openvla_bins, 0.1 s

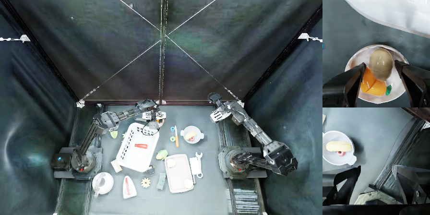R 337 66 1146, -9 32 94, 86 -45 24, 54. L -43 105 1302, 2 60 80, -100 1 2, 47. Camera 1247, 2 -45 -89

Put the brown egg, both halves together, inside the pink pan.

128 128 128 128 128 128 229 127 122 119 127 127 128 197
